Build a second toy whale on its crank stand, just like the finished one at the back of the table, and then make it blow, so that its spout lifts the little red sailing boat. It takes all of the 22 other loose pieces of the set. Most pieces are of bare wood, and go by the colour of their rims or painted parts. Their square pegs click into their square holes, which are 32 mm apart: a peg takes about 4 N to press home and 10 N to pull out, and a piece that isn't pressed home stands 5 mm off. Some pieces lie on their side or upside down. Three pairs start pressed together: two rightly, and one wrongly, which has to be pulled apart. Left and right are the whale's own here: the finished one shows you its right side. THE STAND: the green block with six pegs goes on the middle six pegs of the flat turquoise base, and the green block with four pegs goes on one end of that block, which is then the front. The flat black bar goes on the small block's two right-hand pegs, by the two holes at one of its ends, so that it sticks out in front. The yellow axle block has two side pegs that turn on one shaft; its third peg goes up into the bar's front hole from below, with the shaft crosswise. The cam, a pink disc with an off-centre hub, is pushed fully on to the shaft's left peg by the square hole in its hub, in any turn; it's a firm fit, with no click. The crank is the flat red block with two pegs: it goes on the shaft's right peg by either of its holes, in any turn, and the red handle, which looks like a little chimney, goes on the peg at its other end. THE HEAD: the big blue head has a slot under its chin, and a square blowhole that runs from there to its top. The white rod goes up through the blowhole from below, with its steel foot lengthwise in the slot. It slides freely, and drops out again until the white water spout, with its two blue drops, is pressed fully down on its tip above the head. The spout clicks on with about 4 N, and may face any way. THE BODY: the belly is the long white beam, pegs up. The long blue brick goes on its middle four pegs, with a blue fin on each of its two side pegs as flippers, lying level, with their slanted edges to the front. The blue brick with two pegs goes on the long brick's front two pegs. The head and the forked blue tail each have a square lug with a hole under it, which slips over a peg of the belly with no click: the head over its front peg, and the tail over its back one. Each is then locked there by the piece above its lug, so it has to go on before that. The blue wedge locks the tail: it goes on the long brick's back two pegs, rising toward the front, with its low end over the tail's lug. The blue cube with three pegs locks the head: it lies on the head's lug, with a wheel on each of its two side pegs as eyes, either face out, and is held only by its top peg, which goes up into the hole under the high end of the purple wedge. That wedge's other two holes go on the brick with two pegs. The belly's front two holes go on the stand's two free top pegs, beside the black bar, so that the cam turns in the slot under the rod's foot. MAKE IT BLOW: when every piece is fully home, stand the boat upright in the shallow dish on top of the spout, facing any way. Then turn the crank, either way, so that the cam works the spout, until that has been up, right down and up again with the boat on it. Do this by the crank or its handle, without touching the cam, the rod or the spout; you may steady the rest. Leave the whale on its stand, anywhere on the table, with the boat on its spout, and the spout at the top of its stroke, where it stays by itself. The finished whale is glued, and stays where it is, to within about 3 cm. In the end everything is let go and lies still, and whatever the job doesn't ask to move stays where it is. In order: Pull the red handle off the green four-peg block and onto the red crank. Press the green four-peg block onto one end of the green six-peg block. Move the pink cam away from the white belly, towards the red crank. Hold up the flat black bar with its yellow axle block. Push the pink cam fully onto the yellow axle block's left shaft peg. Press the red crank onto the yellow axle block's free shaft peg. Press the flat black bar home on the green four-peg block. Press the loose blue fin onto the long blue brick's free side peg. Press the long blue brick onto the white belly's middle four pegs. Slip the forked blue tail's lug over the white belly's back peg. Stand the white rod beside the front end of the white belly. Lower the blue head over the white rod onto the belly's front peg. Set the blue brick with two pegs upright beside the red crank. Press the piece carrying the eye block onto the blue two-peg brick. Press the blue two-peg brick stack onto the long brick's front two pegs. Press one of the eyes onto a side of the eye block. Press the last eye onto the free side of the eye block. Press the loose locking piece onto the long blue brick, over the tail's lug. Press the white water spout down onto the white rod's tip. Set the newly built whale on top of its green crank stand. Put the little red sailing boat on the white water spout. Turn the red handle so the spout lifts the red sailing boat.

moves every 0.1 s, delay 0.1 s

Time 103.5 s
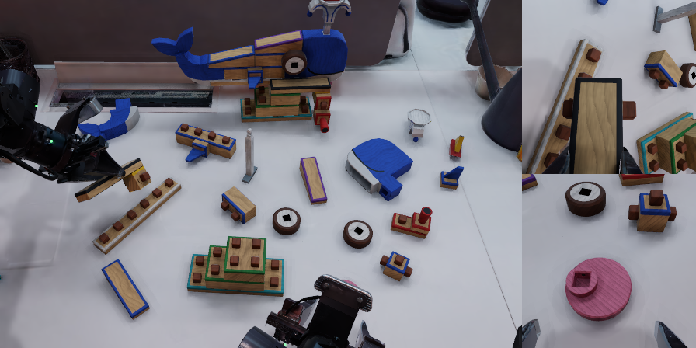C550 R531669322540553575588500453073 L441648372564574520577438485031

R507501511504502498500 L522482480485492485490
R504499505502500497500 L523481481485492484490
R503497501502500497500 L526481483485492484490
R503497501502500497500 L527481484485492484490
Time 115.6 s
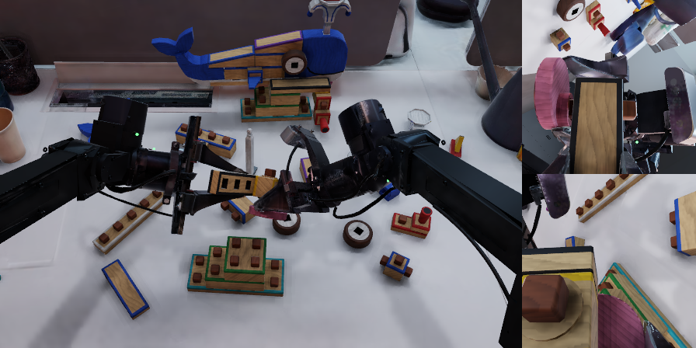C550 R504643353418556504551571549058 L494632355595531507515435575031

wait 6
R499500499
R499500500
R499502498
R498504495
R498507492
R497509490 L501498501
R498508492 L501497502
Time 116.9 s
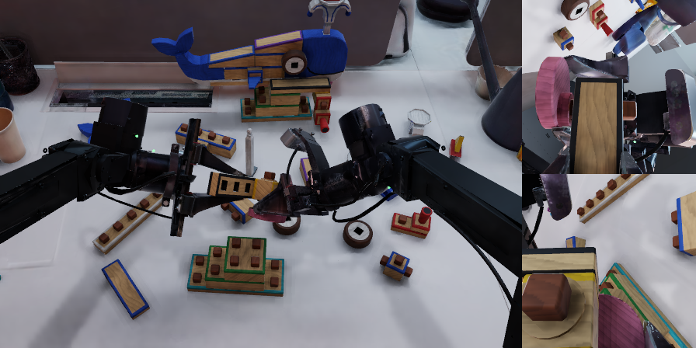C550 R503644352417555506550571550058 L494632354595531506516437576031

R497509491 L501497502
R498509490 L501498503
R498508491 L500499503
R498505492495496495490 L500500503
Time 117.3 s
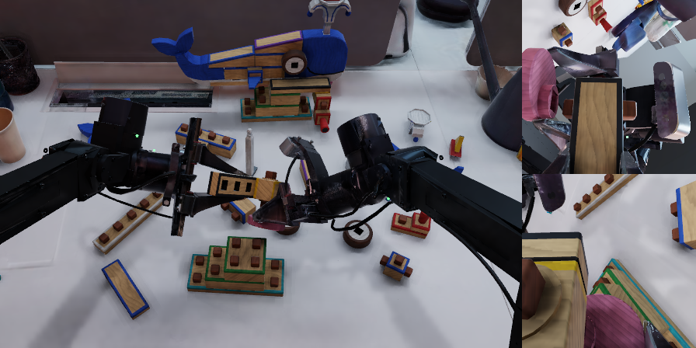C550 R503647350418556506552570549058 L495631354595529506515435575031

R497502493493493492490 L499502503
R498505490490491489490 L499502502
R500509488488490487490 L499503501
R501509487488490487490 L500502501
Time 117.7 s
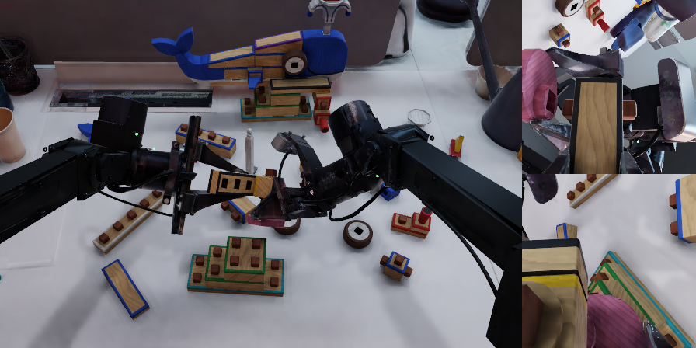C550 R503646351424565496555568549058 L495631355595530506515435574031

R501508486487490487490 L500502501
R501506488490493491490
R502504489493495496490
R501501492496497499490
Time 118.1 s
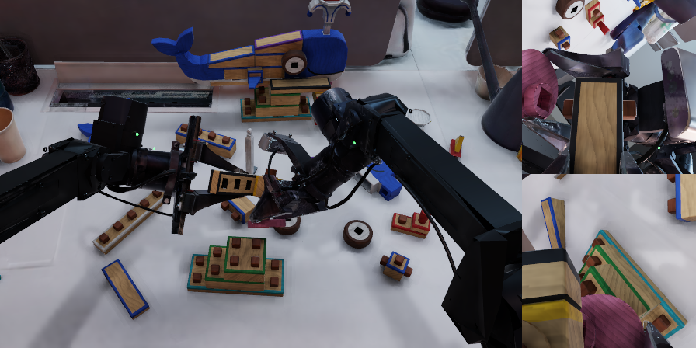C550 R503647350432572485559565548058 L495631355595530507515435574031

R500500494497498500490
R499501494496499500490
R499502493496499500490
R499503492496499500490
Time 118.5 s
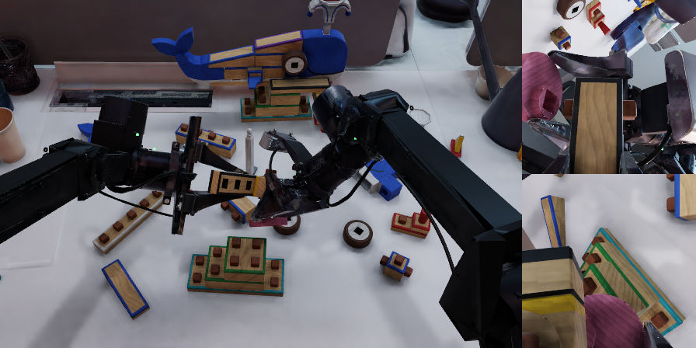C550 R503646351432572485559565548058 L495632355595530507515435575031

R499503492496499500490
R499502493496499500490
R498501494497499500490
R498500496
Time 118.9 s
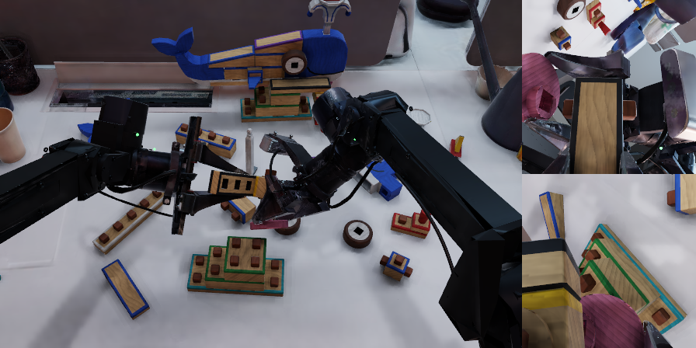C550 R504647350433572483559566546058 L495632355595530507515435575031

R498500498
hold
hold
hold
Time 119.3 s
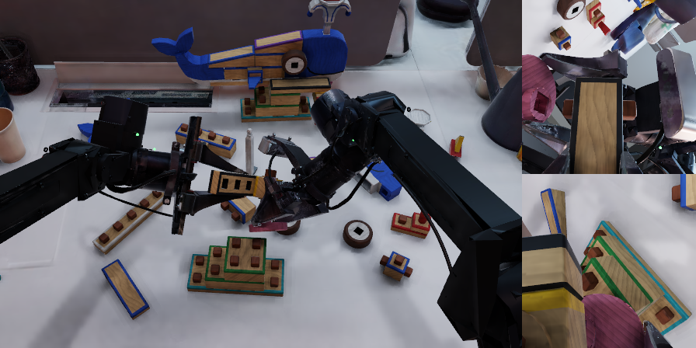C550 R503647349433572482559567546058 L495632355595530507515435575031

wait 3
R500499500503503504490
R499499500506507508490
R499495503509510511490
R498491507511511513490
R499492508511512513490
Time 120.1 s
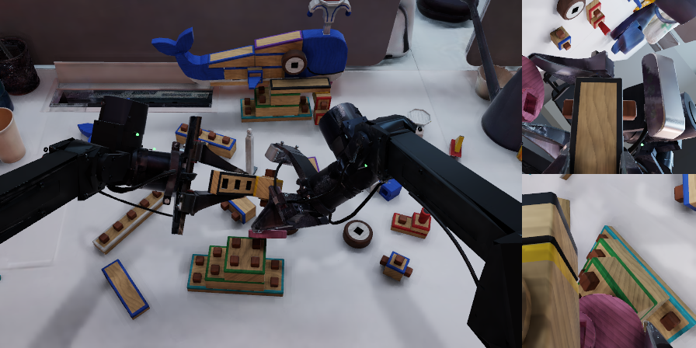C550 R503648347424565493556570545058 L495632355595530507515435575031

R499493507510512512490
R499490509508508508490
R499488510505504504490
R501491508502501502490
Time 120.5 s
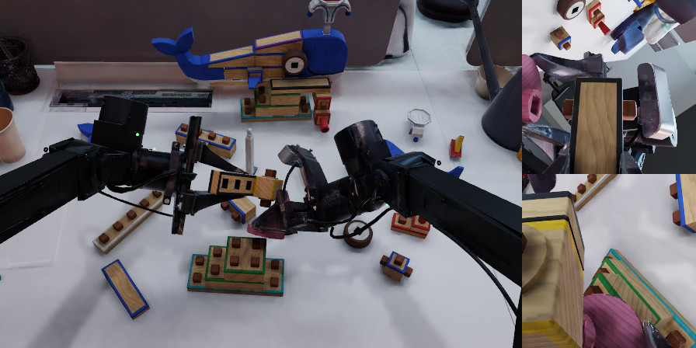C550 R503647348418557505553571546058 L495632355595530507515435575031

R502493506
R502496504
R501500502
hold
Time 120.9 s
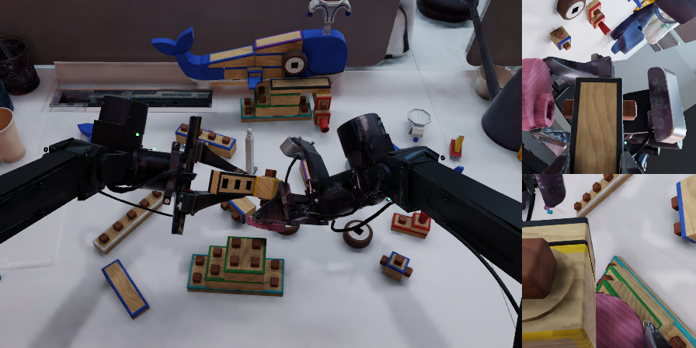C550 R503646350418556506552572546058 L495632355595530507515435575031

R501500502
R501500502
hold
hold
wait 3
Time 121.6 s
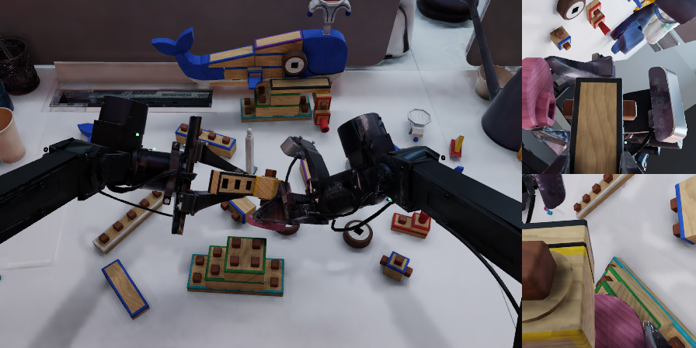C550 R503645350418556506552572546058 L495632355595530507515435575031

hold
R501498502
R501496504
R501496504
R501497502
R501499501
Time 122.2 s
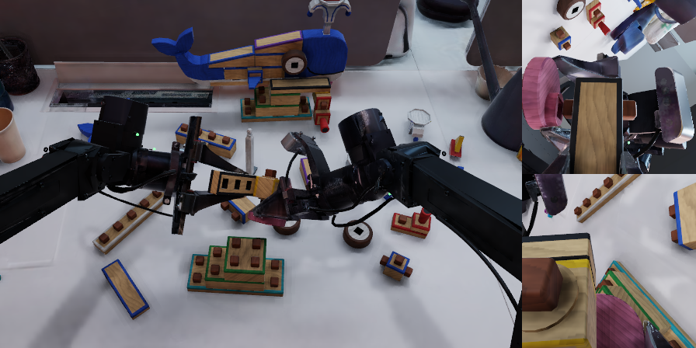C550 R504644352418556507553571547058 L495632355595530507515435575031

R500498500
R500498501
R500497501
R501497501
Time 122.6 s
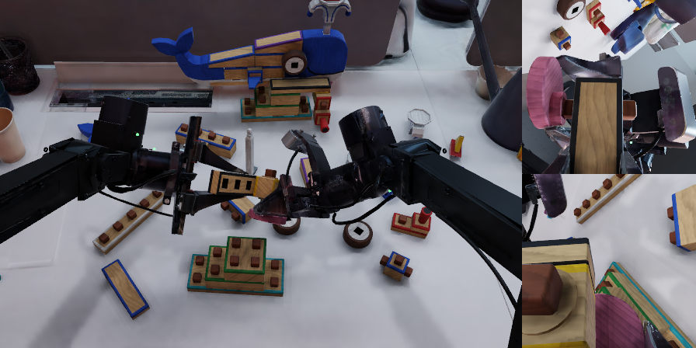C550 R504644352418556507553571547058 L495632355595530507515435575031

R501498501
R501498502
R501497502
R501497502
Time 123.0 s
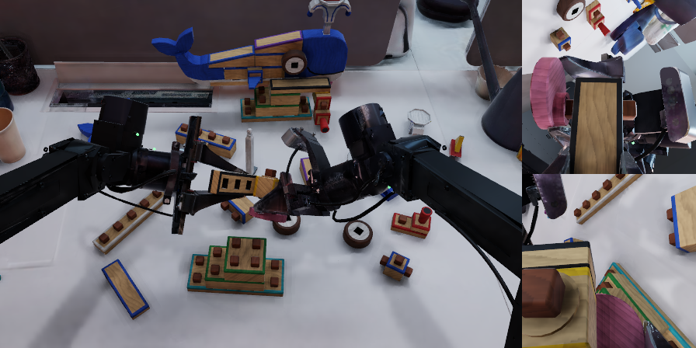C550 R504643353418556506553571546058 L495632355595531507515435575031

hold
hold
hold
R503490511504500501490 L501509493495501501490
R506481521508500502490 L503518487490502502490
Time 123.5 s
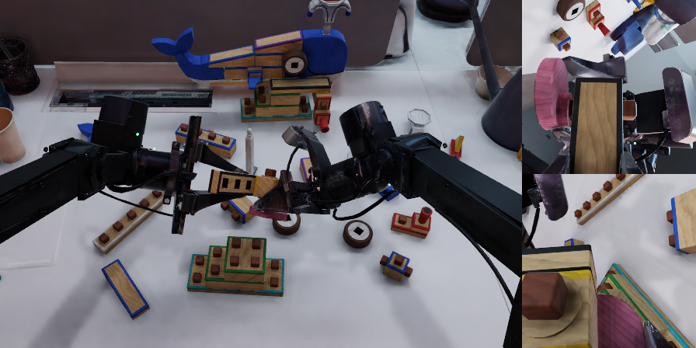C550 R504643353418557505552571547058 L495632355595531507515435575031

R508474528512502503490 L504526482486503503490
R509467534515505505490 L505534475481504504490
R509464535517506506490 L505536471478504504490
R510460538519506507490 L505538468477504505490
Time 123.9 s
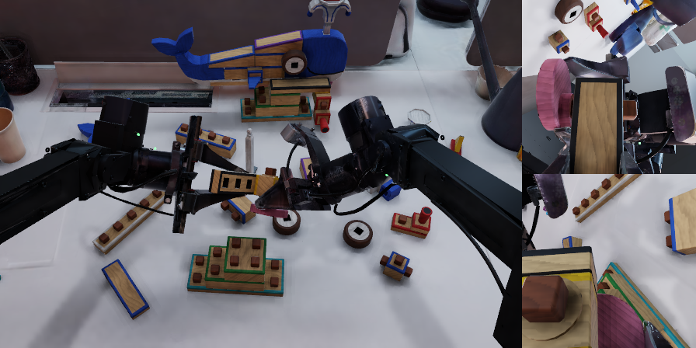C550 R504643354419558504553571547058 L495633356595530508515435575031

R509460537519506507490 L505535469478505505490
R509459536518506508490 L505533469479505505490
R508459536518505508490 L505532469479505504490
R508459535518505508490 L504532469479505504490
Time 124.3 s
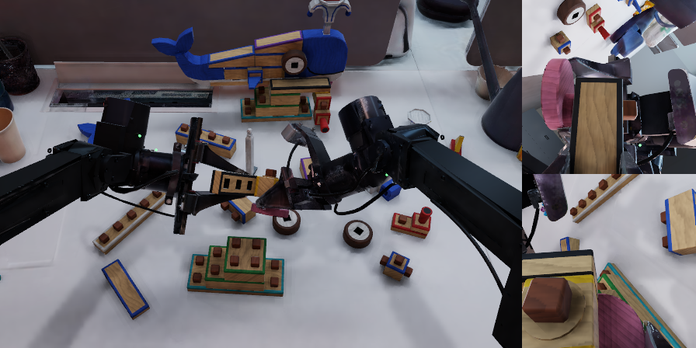C550 R504644355419558504553570547058 L495633356595531508515436575031

R506467526514504507490 L503523475484504503490
R504474519511503506490 L502516479488503502490
R503478515509502505490 L502511483491503502490
R503478516509502505490 L502513483490503502490
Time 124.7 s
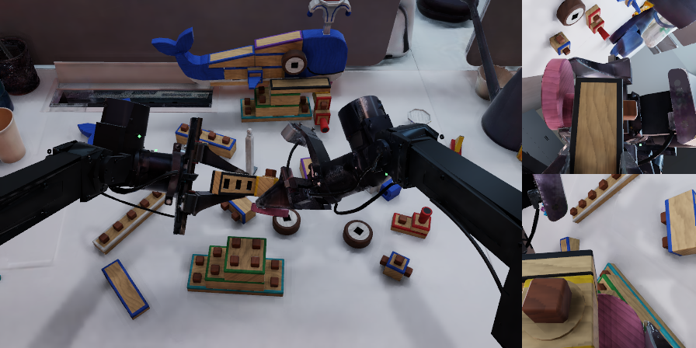C550 R504644355419558504553571547058 L495633356595531508515436575031

R502481513508502504490 L501509486493503501490
R502485509506502503490 L501506489495502501490
R501487507505501503490 L501503490496502500490
R501488506504501502490 L501502492497502500490
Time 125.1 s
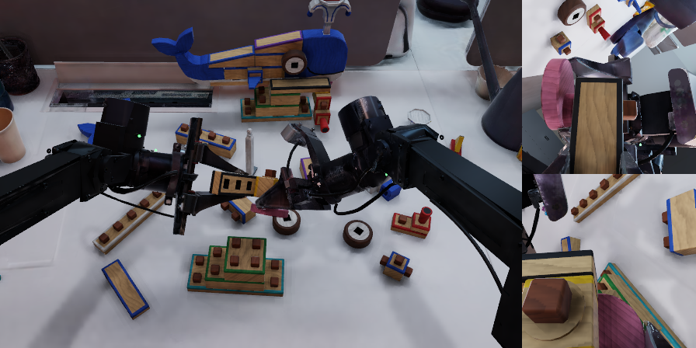C550 R504644355418558504552571547058 L495633356595531508515436575031

R500490504503501502490 L500500493498502500490
R500493502502501502490 L500499494
R500494500501500501490 L500497496500501499490
R500496499 L500495498501501499490
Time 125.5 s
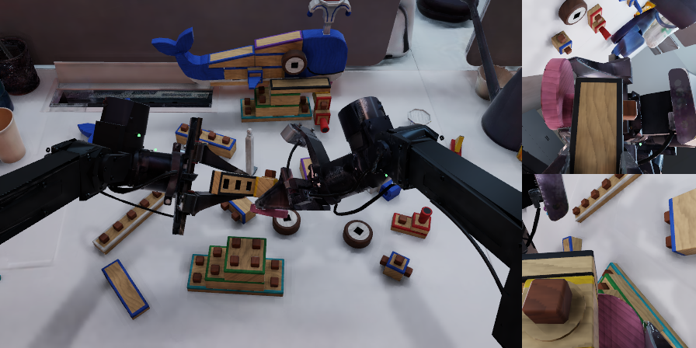C550 R504644354418557503552571547058 L495633356595531508515436576031

R500496499 L500495498
R500496500 L500496498
R500496500 L500496498
R500496500 L500496498
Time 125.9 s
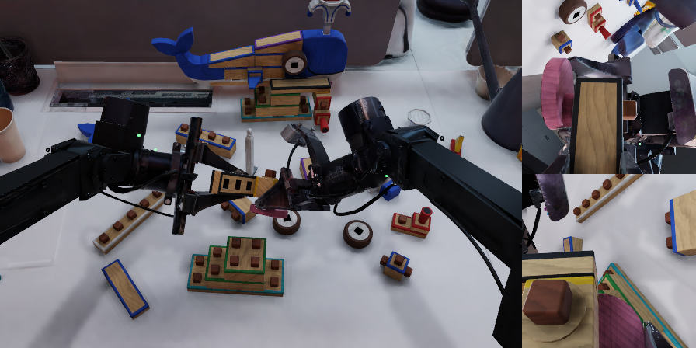C550 R504643354418557504551571548058 L495633356595531507515436576031

R500496500 L500496498
R500496500 L500496498
R500497500 L500497498
R500498500 L500498498
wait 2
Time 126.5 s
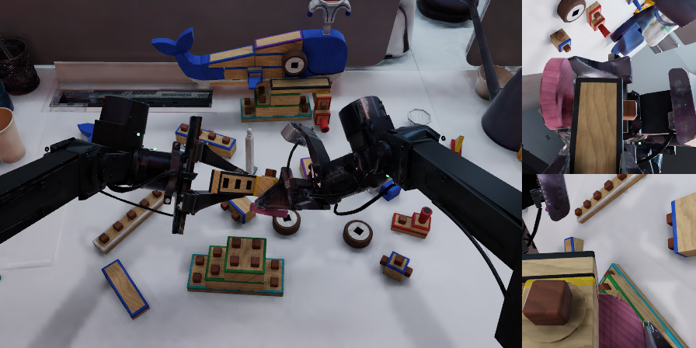C550 R504643354418557504551571549058 L495632356595531507515436575031

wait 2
R503490511505501501490 L502511491494501501490
R506479522510501502490 L503523484488502503490
R506479523511501502490 L504523484487502503490
R508471532515504504490 L505534477481503505490
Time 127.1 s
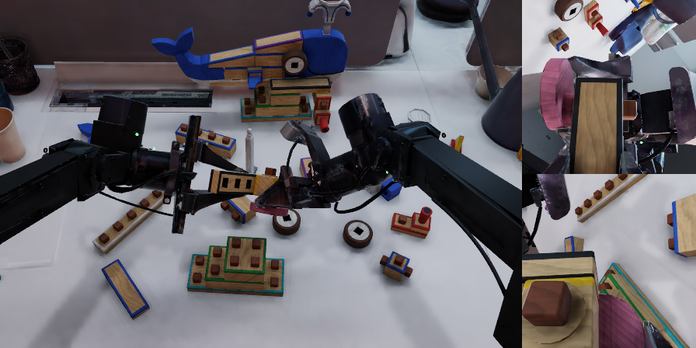C550 R504642354419558503552570549058 L495632356595530508515434574031

R510462542520506507490 L507545469474505506490
R510462541520506507490 L506544469475504506490
R509463539519505507490 L506543467474504506490
R509461539520505508490 L506543465474505506490
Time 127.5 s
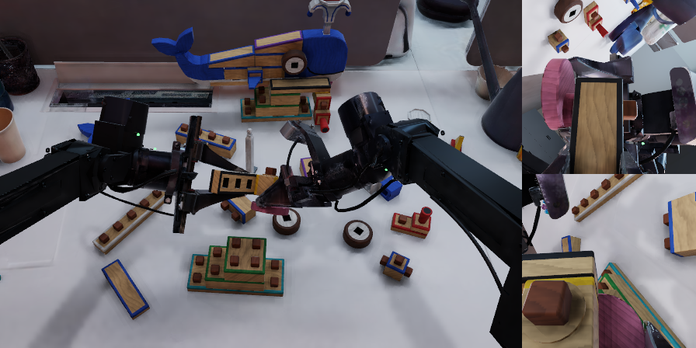C550 R504643355419559503553570549059 L495633356595530508515434574031

R509460539520505508490 L506541466474505506490
R508460539520505508490 L506541466474505506490
R508459538520505508490 L506540465474505506490
R508459538520505508490 L506539465474505506490
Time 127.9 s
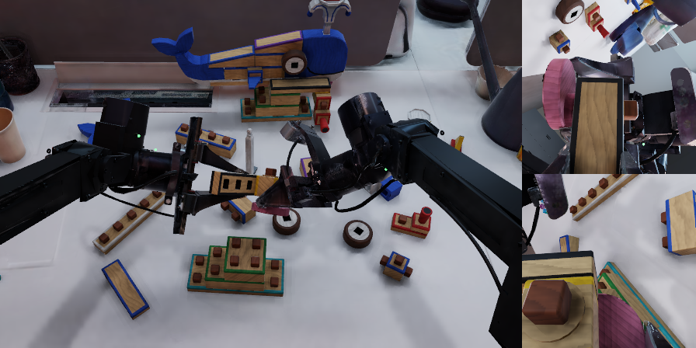C550 R505643355420559503553569548059 L495633356595530507515435574031

R506467529516503507490 L504529473480503505490
R504475522513502506490 L503521478485503504490
R503479517510502505490 L503516483488502503490
R503479518510502505490 L503517483487502503490
R502483515509501504490 L503514486490502502490
R501487512507501503490 L502510490492502502490
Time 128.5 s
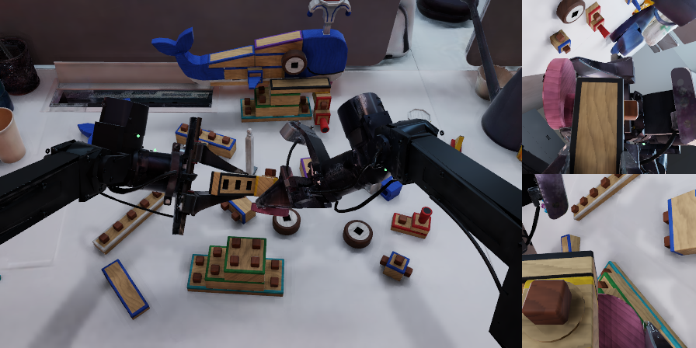C550 R504643355419559503553570549059 L495633356595530508515435575031

R501489509506501503490 L502508492494501501490
R501491508505500502490 L502506493495501501490
R501494506504500502490 L501505495496501501490
R500495504503500501490 L501503497497501501490
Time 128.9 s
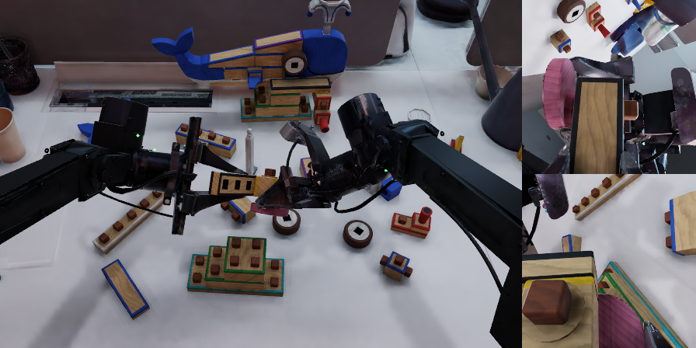C550 R504643354419558503552570549059 L495632356595531507515435575031

R500497502502500501490 L501501498498500500490
R500500501501499500490 L501499500500500500490
R500500500 L501499500
R500500500
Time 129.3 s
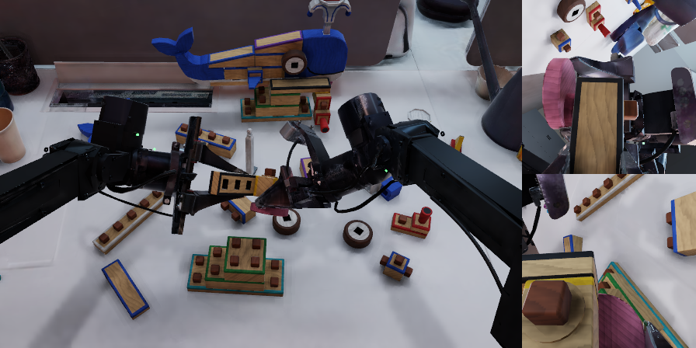C550 R504642354419558503552570549059 L495632356595531507515435574031

hold
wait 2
R500500501501500500514
R500500501500500500510
R500501500500500500506
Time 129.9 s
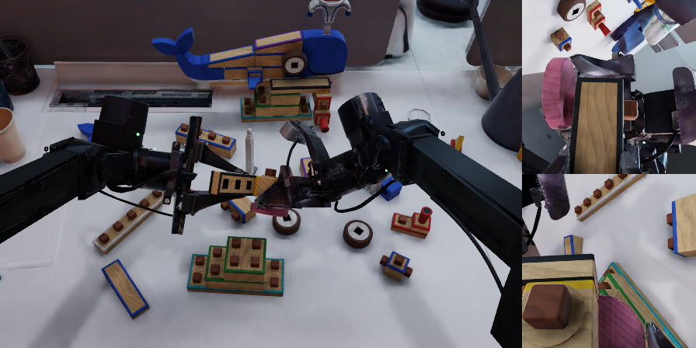C550 R504642355418558503551570550068 L495632355595531506516436575031

R499502498 L499501503
R499502498 L498501504
R499502498 L499500503
R507496497 L499500503
R516491497 L499501503
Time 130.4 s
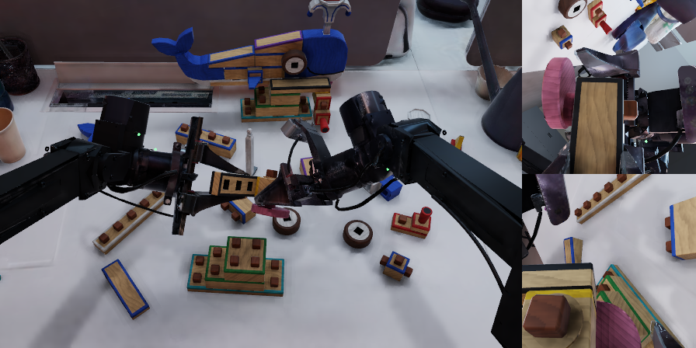C550 R505642355419558503552570550068 L495632355595531506516436575031

R524483497 L499501502
R528477498 L499501501
R528481498502499499478 L495501500505501500490
R527487498502497498478 L490501500510503500490
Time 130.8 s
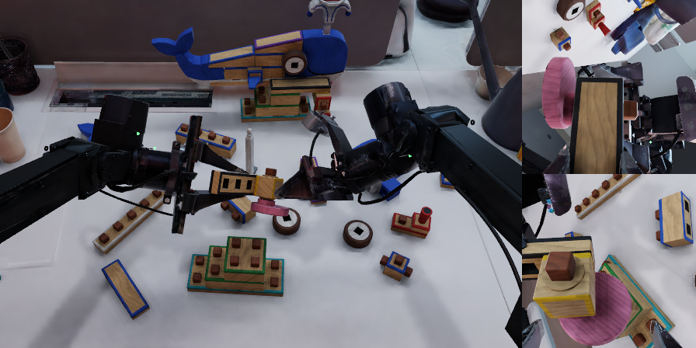C550 R515636355419559504553569549059 L495632355595531507516434573031

R530498499505494495487 L491502499515505501490
R535507501508492493500 L493501497517507500490
R531513502507493492500 L496500496514506500490
R532516503508493491500 L497500495514506500490
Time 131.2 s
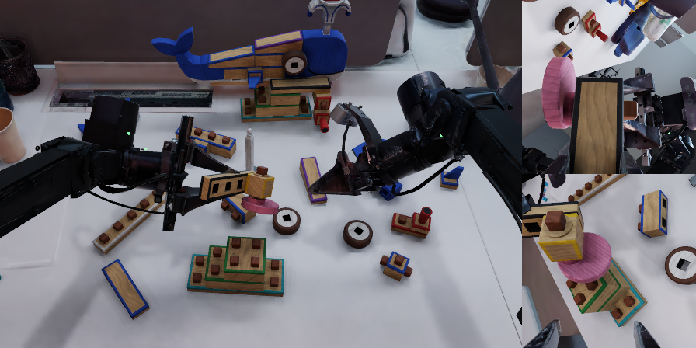C550 R526636356423563503553562558046 L491633356595531508520422559031

R533516504510491491500 L496502496514506500490
R533516504509492492500 L496501496514506500490
R534517504509492491500 L496500497514506499490
R535517504509491491500 L496501496515507500490
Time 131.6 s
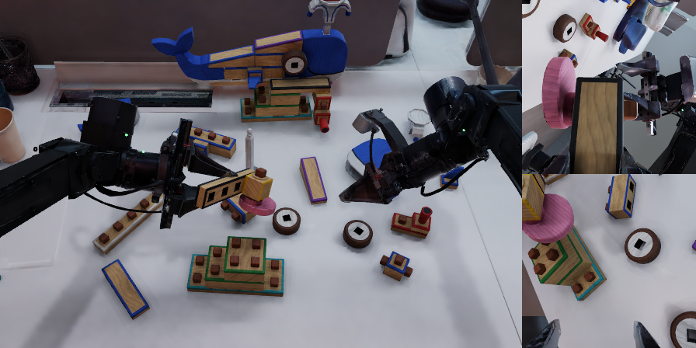C550 R538641358429570505552549570046 L490633356595531508524413543031

R532516503508492491500 L497501496514507500490
R534516503508492491500 L497502496514506500490
R535516504509491491500 L497502497515506499490
R532516503508491491500 L497502497514506499490
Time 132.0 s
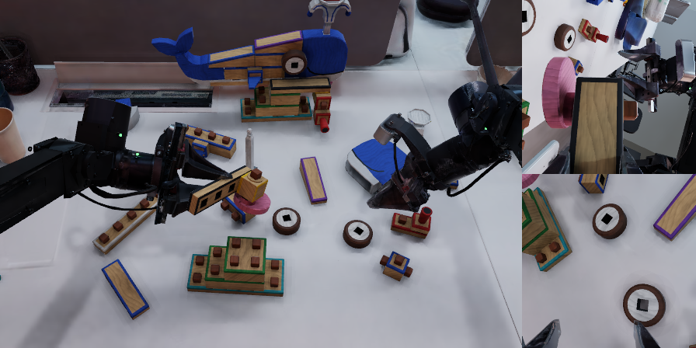C550 R550646360435576507549534580046 L488634356595531508528407525031

R534517503508492491500 L497501498514506499490
R535516504509491491500 L497502498515506499490
R533516504508492492500 L497503497514506499490
R534518504508492491500 L497503497515506500490
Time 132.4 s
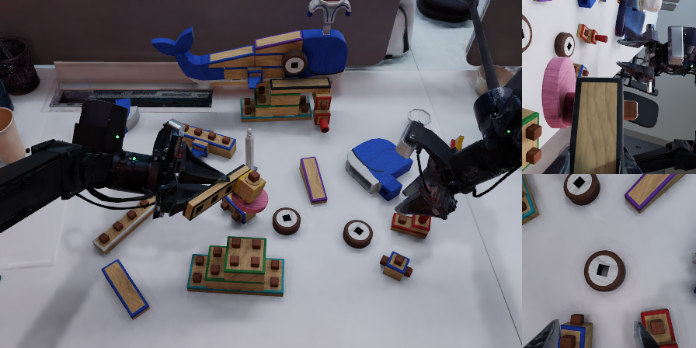C550 R563651361442581510543520588046 L487635356595529508529405507031

R534518505509491491500 L497503497516507500490
R530517504508492492500 L497504497513506499490
R527519503507493492500 L497504497514506499490
R522519503506494493500 L496503497515506499490
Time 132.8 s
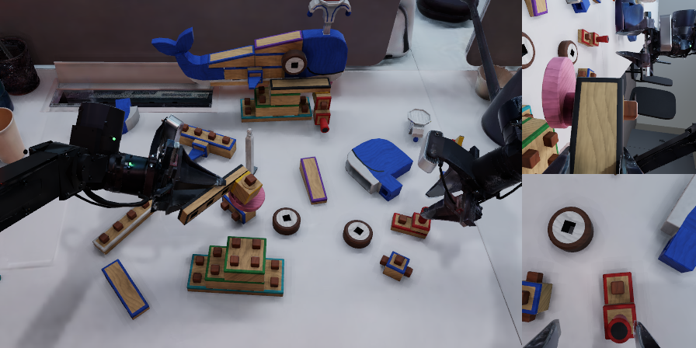C550 R574656363449585514536506593046 L485636357595529508530405488031

R517517503505494494500 L497502497514506499490
R508517503502497497500 L497503497514506499490
R501517502 L497503497514506500490
R498516501 L498503497513506500490
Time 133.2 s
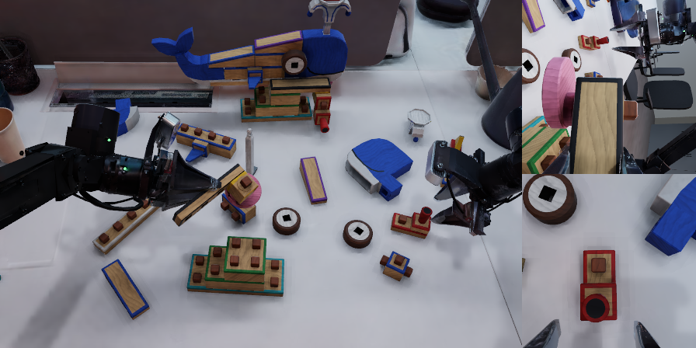C550 R577661365452586517532499595046 L484636357595528508530410468031

R498510499 L497504497516506499490
R500505499 L496503497519507499490
R501503498 L495503497521508499490
R501503498 L495503497522508499490
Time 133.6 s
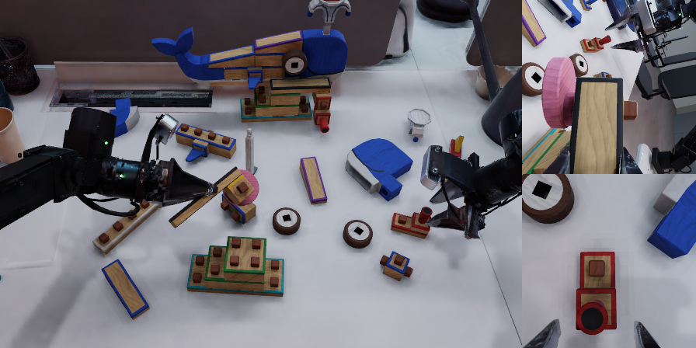C550 R577663365452586517531499595046 L482638357596528508528420447031

R501503498 L495504497522508499490
R501503498 L495504497522508499490
R500503498 L498503497514505499490
R500502498 L500501496505503499490
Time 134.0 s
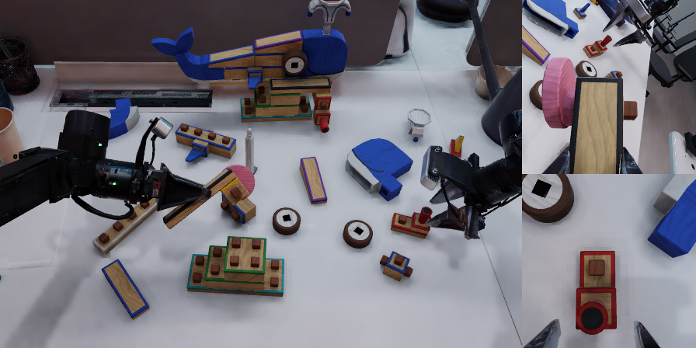C550 R577664365452586516531500595046 L480639358596527509525435428031

L501500496
L501499496
L501499496
L501499496
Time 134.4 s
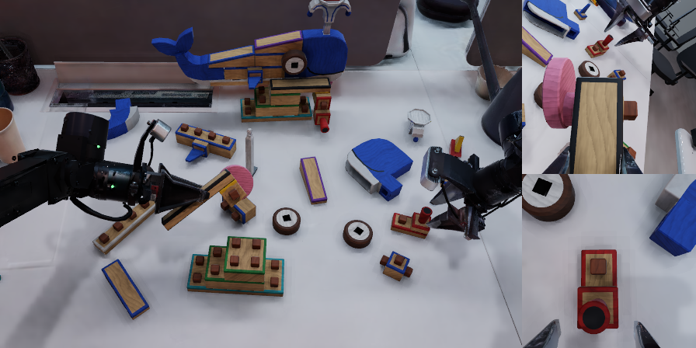C550 R577664365452586516532500595046 L480639357596527509524436427031

L501499497
L501499498
hold
hold
